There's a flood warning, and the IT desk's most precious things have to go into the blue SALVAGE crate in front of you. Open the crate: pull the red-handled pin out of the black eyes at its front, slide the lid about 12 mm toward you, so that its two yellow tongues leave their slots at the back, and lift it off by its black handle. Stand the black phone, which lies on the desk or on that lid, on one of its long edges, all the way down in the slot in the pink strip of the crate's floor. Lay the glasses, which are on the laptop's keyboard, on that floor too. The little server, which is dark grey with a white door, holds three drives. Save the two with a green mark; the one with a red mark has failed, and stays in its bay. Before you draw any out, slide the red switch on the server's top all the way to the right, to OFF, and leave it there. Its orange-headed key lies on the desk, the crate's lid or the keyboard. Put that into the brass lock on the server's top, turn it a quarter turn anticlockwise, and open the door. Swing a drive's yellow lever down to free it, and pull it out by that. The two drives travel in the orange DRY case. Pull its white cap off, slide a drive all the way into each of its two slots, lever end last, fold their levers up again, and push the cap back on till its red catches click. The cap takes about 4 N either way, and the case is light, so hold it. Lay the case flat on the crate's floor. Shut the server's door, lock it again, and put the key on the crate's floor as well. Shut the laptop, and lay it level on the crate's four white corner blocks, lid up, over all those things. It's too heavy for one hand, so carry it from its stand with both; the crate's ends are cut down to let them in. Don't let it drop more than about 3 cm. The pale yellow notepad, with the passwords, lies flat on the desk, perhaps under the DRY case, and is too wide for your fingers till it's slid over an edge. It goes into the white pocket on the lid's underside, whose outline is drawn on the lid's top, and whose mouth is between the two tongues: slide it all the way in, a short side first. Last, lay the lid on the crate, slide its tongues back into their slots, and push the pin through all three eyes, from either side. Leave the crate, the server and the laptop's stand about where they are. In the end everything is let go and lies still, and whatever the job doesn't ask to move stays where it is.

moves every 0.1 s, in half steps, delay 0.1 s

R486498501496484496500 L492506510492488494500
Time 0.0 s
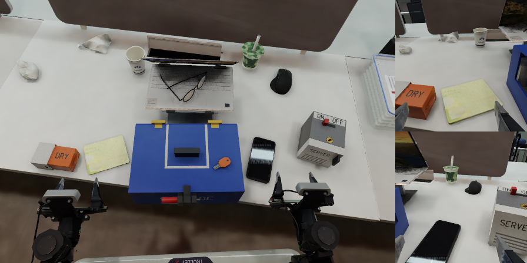C560 R576679313500509600600500500088 L425682310496509600600505503088

R472498503492470492500 L485512519487476485500
R458494504493458488492 L477504525487466481500
R456492504493456488492 L473496527489464479500
R456486502495456488491 L475496527489464477500
R456482502497456488495 L477500525489464477500
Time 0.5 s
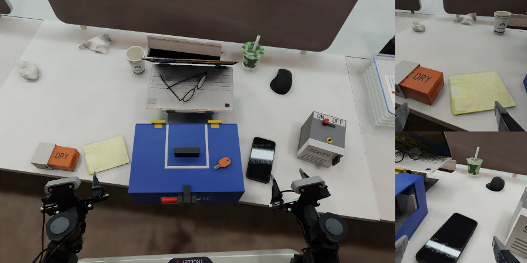C560 R570680314477518596597495524080 L422686314479525594597498523088

R456486502497456488493 L477504525489464477500
R458488502497456488495 L477506523487464479500
R460488502497458486493 L479510523485466479500
R460488502497458486495 L479514521485466479500
R462492500495458488493 L477516519483464479500
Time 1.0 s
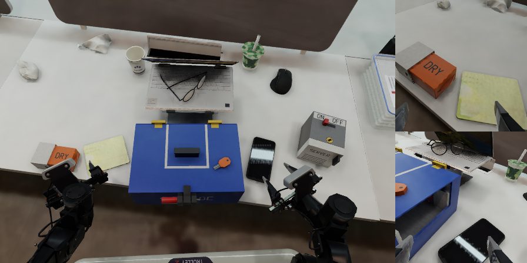C560 R561678315449526582583490555070 L418689320460542582587488548088

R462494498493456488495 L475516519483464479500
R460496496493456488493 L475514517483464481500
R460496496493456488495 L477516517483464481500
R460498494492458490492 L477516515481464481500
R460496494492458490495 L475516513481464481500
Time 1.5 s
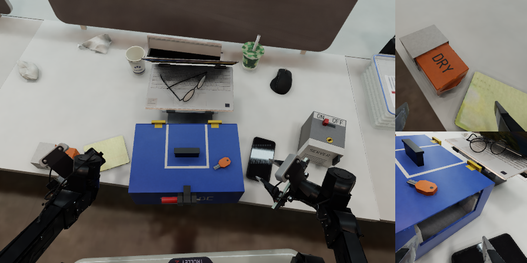C560 R553677316429538560560488579059 L413692326448559562569485571088

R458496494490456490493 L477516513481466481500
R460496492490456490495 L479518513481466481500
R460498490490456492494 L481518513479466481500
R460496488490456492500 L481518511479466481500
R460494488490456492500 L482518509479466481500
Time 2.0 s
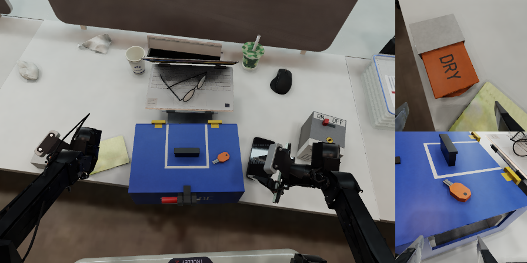C560 R545677317418549531531490595049 L408696332445575537545489589088

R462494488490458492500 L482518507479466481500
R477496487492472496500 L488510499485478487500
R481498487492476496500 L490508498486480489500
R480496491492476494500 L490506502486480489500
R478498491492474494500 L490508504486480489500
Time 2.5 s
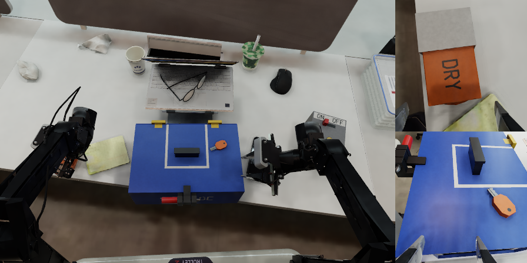C560 R538676317417555507505494600048 L405699336448584517524496597088

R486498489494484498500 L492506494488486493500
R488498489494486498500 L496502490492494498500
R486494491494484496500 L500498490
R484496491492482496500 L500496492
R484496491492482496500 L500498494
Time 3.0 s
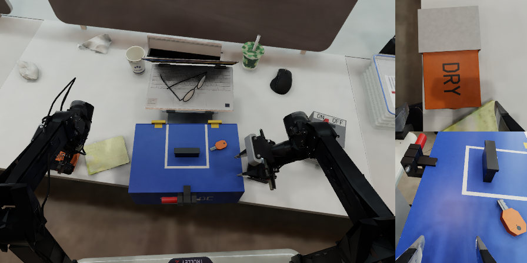C560 R534676317419558493490497599048 L404700336451587509517500599088

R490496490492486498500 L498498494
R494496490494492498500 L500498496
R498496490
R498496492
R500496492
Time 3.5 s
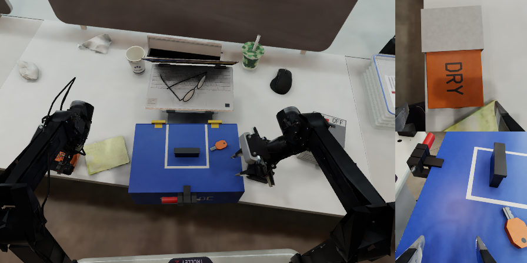C560 R533676317421560487483499598048 L404700336451587508517501599088

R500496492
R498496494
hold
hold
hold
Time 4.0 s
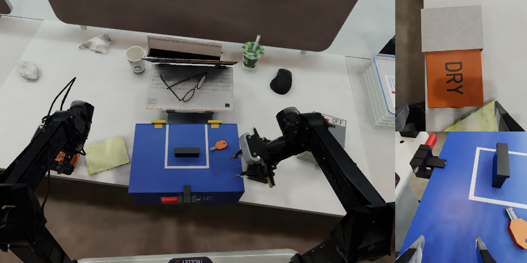C560 R533676316421560485482501598048 L404700336451587508517501599088

hold
R491500530500498506500 L484522503502498500500
R483500557498496510500 L470544507
R486504549498496510500 L472540507500496500500
R484502547498494510500 L471540511
R481498555497494512500 L471544513502498500500
R484502547498496510500 L474542509
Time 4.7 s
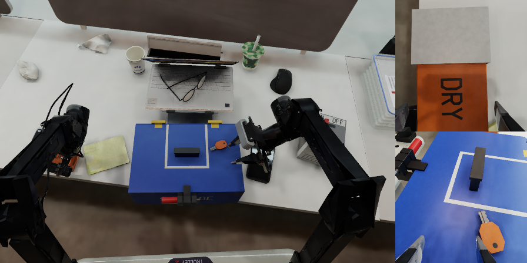C560 R530676328418555482479500598048 L399707337450587506514500599088

R486504537498496508500 L486522505
R484504533498496508500 L498506506
R485508531498498508500 L500504502
R491506518498498506500
R492508508 L500504500500502500488
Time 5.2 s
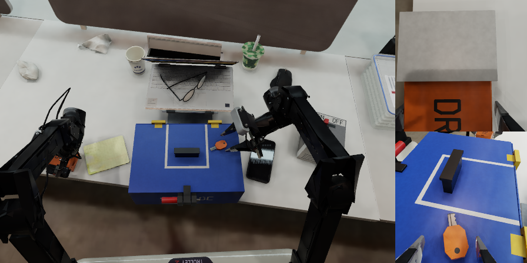C560 R527678337416551480477500597048 L396711337450586507513500599088

R492514500 L500504500500502500488
R490518500 L500502500500500500493
R494512500
R494510502 L500500500500500498488
R494514500 L500500500500500498488
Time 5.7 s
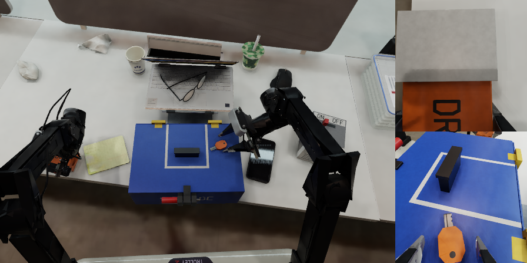C560 R525680337416550479476500597048 L396712337450586507513500599074

R492516500 L502500500500500500493
R494514500
R496508500 L500500500500500500460
R498504500 L500500500500500500460
L500500500500500500460
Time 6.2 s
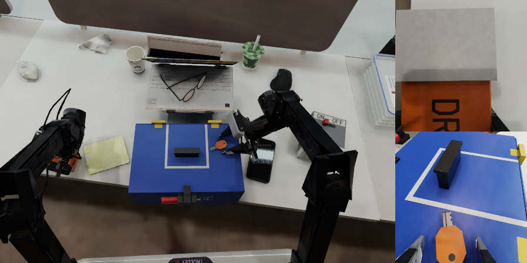C560 R525683337416550479476500597048 L396712337450586507513500599068

hold
hold
R498500500498502500487
R498500500500500500487
R500500500500500500492
hold
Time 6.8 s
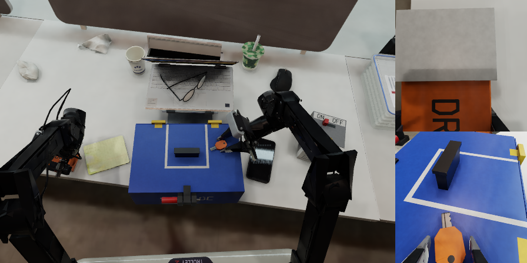C560 R524683337416549479476501597036 L396712337450586507513500599068

hold
hold
hold
R500500500500500500488
R500500500500500500488
R500500500500500500493
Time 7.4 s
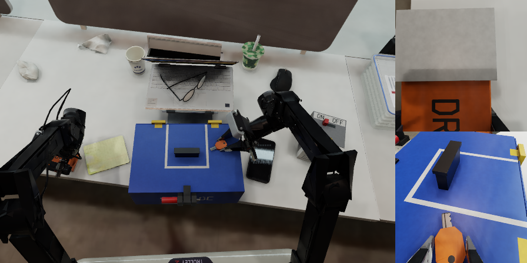C560 R524683337416549479476501597029 L396712337450586507513500599068

hold
hold
hold
R500500500500500500473
hold
hold
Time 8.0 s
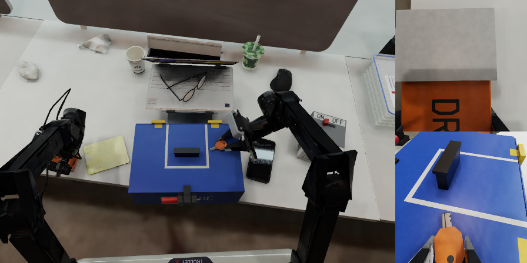C560 R524683337416549479476501597028 L396712337450586507513500599068

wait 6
R508478500496506502490 L506476500500506500490
R514456501492512504490 L514452501500514500490
R526458503484522507490 L528456503500528502490
R536472506475530511490 L534472508502538504490
R540490506469534511490 L540490508502544504490
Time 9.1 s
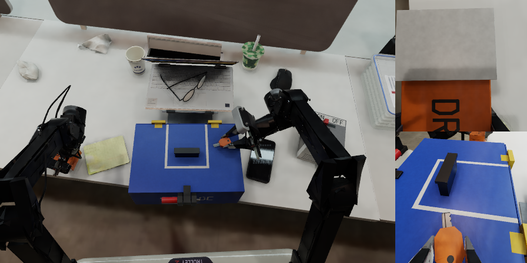C560 R528678337413546483485507599028 L400707337452587512524500597068

R540490506471532511490 L540492512502546502490
R538486506471530513490 L539488516504546504490
R538488506469530513490 L541488514506546504490
R536490508467530511490 L541490514506544504490
R536488508467528511490 L541488516506544502490
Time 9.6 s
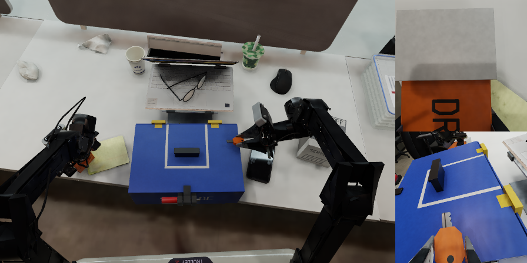C560 R537676338407537496508531595028 L410707337460588526556501583068

R536488506467528513490 L541488518506546502490
R536490504465528512490 L543488516506546502490
R536490506465526510490 L543488516506546502490
R536490508465526510490 L545488516506546502490
R536492506465526510490 L545488518506546502490
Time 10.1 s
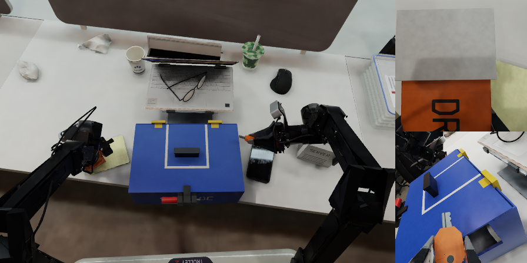C560 R546675339405531508525556579028 L420707338472588538581501558068

R534492506465526512490 L545488518508546502490
R534492506465526510490 L533506516508534502490
R534492506465526510490 L521522515508522500490
R534492506465526510490 L509516514506510500490
R532494505465526510490 L505502514506504500490
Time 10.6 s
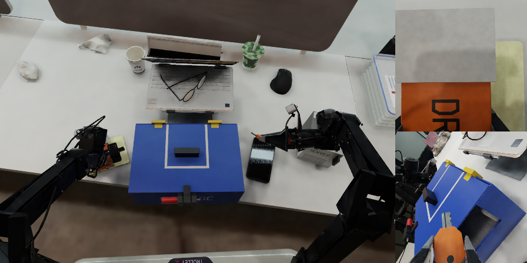C560 R555674339406528519534577554028 L427710339482587546594500535068

R532494505465526510490 L504500506
R532494507467526511490 L504500506
R532496507467528511490 L504500506502502500514
R530496507466528508490 L504500506502502500507
R530496507466528508490 L504500504502502500515
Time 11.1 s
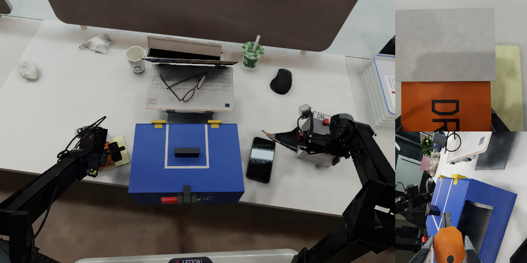C560 R562673340409528531536591523028 L427710340483587547594500535072

R532500507466526506490 L502498502502500498508
R532502507466528506490 L500498500502500498506
R532502507466528506490
R532502507468530505490
R532504507468530505490
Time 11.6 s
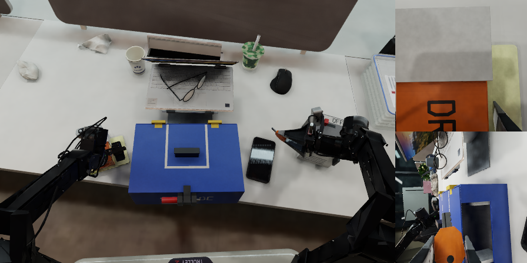C560 R568672340415532542530595490028 L428710341483587547594499534084

R530504507470528505490 L505472486
R528504509474526505490 L511448470
R522504507480522505490 L511446468
R524502507478522505490 L512448462498510500500
R528502507474526505490 L514448457496518500500
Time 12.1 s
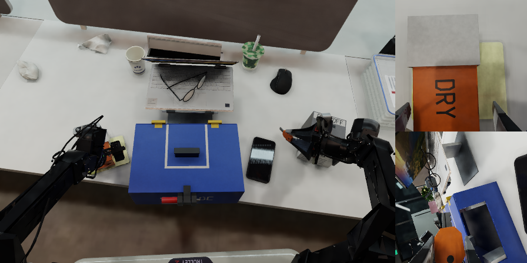C560 R574672340422537550520591464028 L430701337485586549595498532084

R522502507482520501490 L513462469498518500500
R524502509482522503490 L517474471498526500493
R528504507478526505490 L522474467498536498493
R534506508472532507490 L528468463498542498492
R534504508472532509490 L530470463498544500500
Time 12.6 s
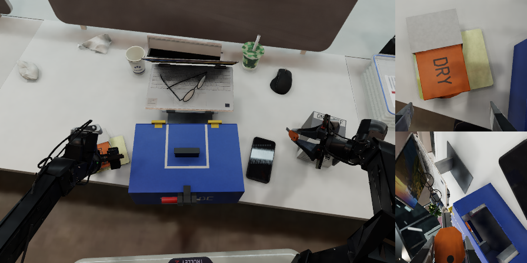C560 R578672341429543556507583445028 L434692329496585552599497513077

R534506510472532509490 L530474461498546500493
R534504510472532509490 L530474463498546500495
R536502510472534509490 L532476463498546500493
R536502510472534509490 L534474465500546500495
R536504508469534511490 L536474468500548500493
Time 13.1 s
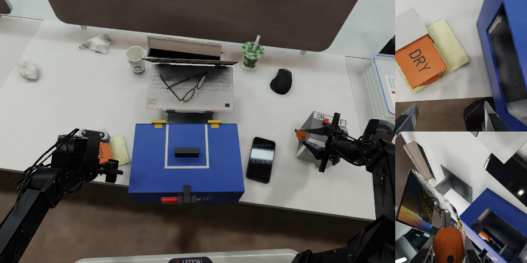C560 R585673342439551560484567427028 L440685322514585550598496479066

R536504508471532511490 L535476470500546500495
R538506508471532513490 L535480470502546500493
R538508508469532513490 L535480470502546498495
R540508506469532513490 L537480470502548498492
R540508506469532513490 L539482470502548498494
